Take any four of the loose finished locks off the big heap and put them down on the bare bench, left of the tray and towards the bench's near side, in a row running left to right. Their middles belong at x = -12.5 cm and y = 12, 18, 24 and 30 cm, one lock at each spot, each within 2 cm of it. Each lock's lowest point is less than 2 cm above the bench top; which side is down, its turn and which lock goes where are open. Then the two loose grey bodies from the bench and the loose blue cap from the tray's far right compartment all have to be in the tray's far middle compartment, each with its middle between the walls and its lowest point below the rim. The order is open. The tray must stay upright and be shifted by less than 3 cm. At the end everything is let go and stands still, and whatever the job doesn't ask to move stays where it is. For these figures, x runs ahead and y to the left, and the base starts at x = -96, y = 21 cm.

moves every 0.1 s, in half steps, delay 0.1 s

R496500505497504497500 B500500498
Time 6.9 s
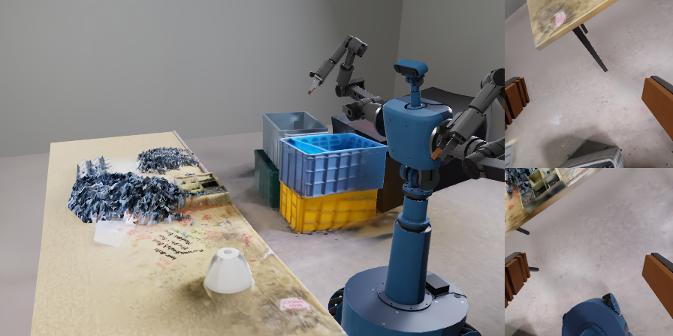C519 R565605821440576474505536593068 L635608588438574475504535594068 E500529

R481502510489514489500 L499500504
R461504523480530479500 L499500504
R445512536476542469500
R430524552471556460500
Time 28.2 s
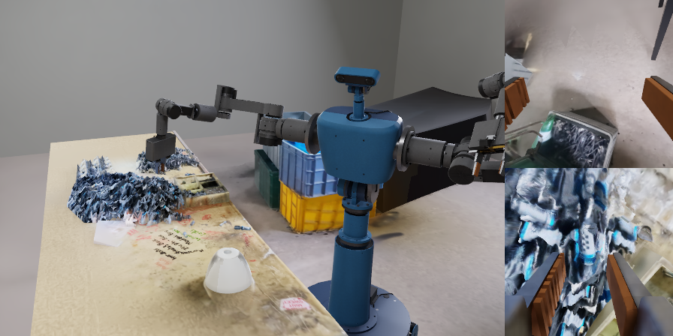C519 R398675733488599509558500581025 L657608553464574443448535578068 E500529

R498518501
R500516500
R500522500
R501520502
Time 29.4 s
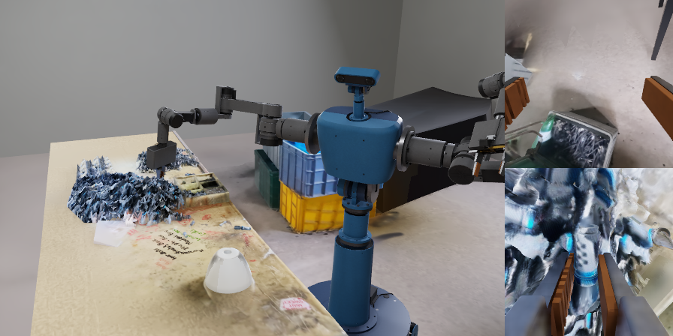C519 R398683733486599509558500581014 L657608553464574443448535578068 E500529

R500490500
R500480500
R500474500
R499472498
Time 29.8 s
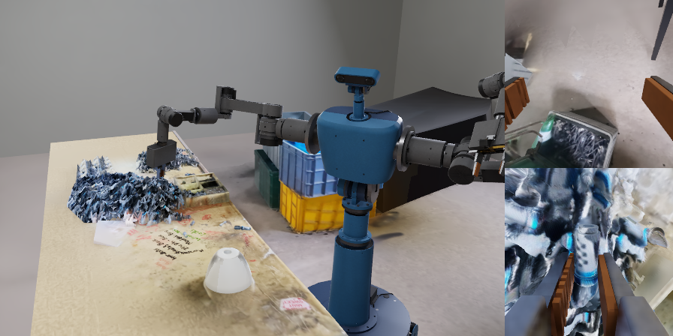C519 R398681733487599510559500581014 L657608553464574443448535578068 E500529

R499470498
R501472497
R501476497
R499476498
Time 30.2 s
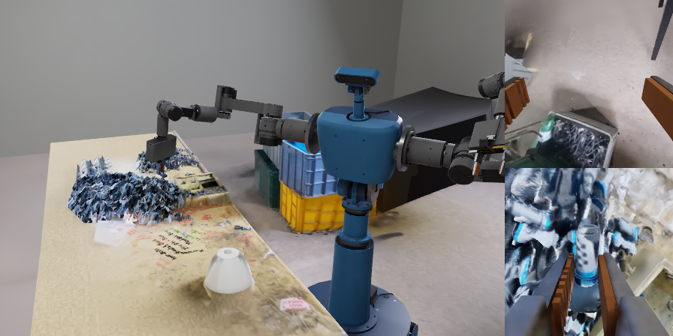C519 R398675733487599510559500581014 L657608553464574443448535578068 E500529

R499474498
R499470498
R499472498
R499476498
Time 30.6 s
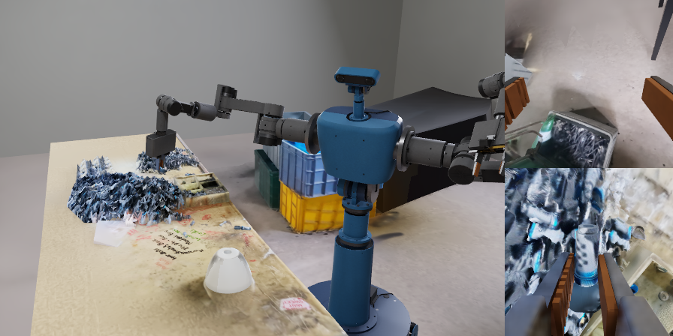C519 R398670733487599510559500581014 L657608553464574443448535578068 E500529

R499488498
hold
hold
hold
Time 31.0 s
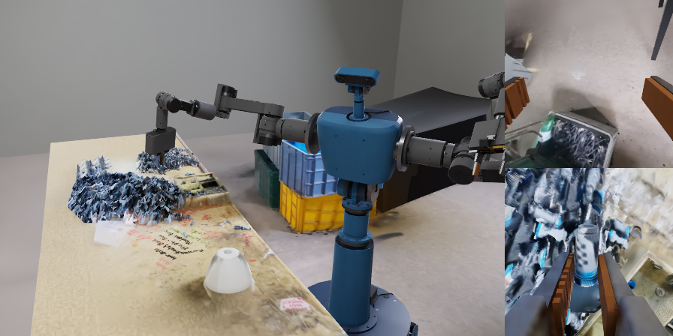C519 R398668733487599510559500581014 L657608553464574443448535578068 E500529

R504498483498498501490
R510498437498492504490
R527498379497486507490
R555504328496478505490
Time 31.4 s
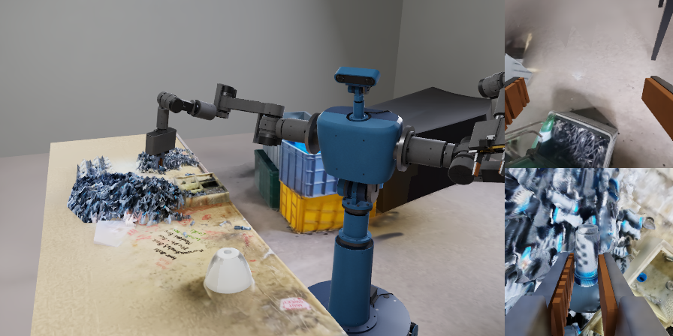C519 R400667724484598508556503583014 L657608553464574443448535578068 E500529

R590514299495472503490
R634528290494470499490
R678544302496468493490
R710556331497468488490
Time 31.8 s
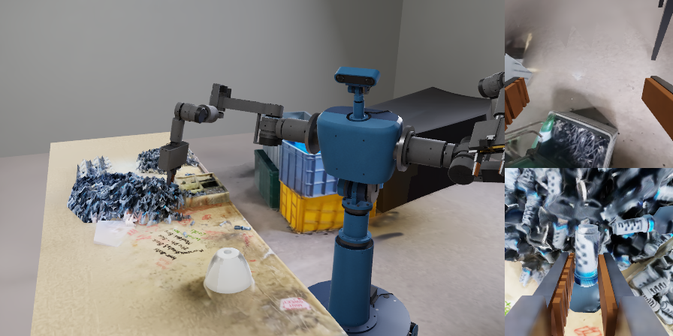C519 R422671682482598500540507591014 L657608553464574443448535578068 E500528

R719560378499470484490
R718558419503472482490
R695550457505478482490
R650538483506484487490
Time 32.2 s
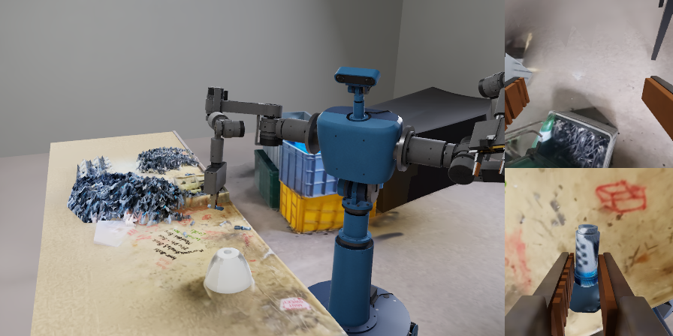C519 R467683658494600498521503598014 L658608553464574443448535578068 E500528

R589522496505490492490
R532508499
R504502500
hold
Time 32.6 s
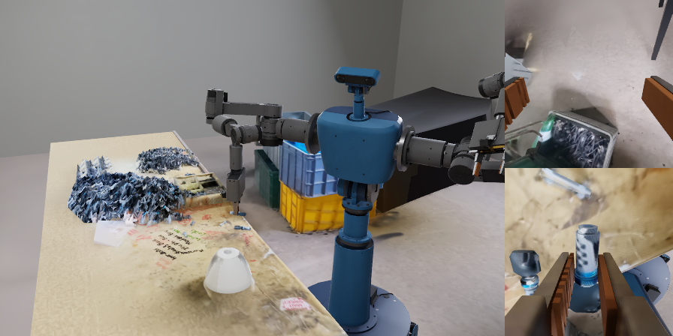C519 R483687656499600500515500599014 L658608553464574443448535578068 E500528

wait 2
R502508499
R503516498497500499490
R502522499
R500526500
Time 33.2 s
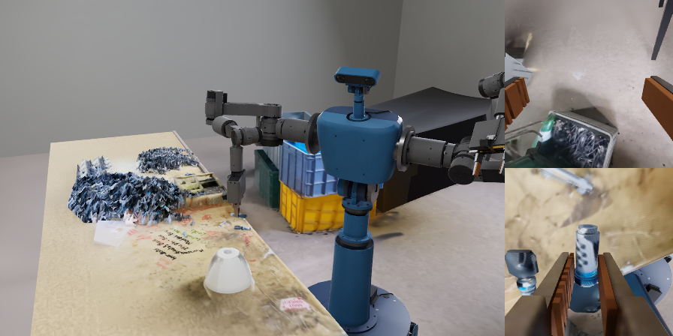C519 R484689656500600499515501599014 L658608553464574443448535578068 E500528

R500520500
R500514500
R500506500500500500514
R500502500500500500512
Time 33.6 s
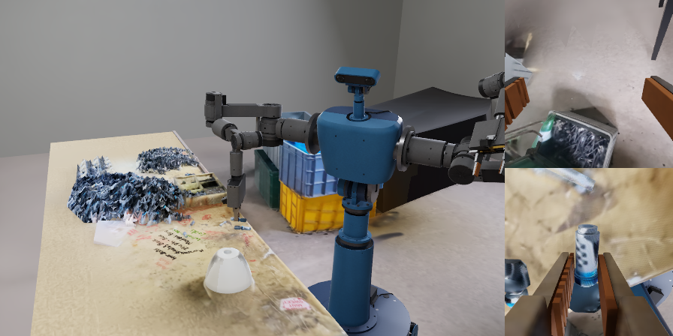C519 R484693656500600499515501599017 L658608553464574443448535578068 E500528

hold
hold
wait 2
R500490500
R500480500
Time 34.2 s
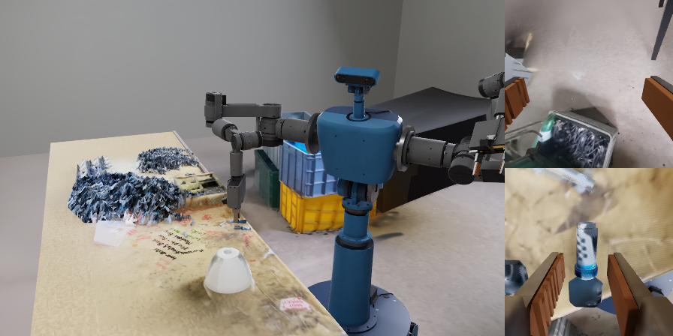C519 R484693656500600499515501599025 L658608553464574443448535578068 E500528

R500474500
R500472500
R500472500
R500472500
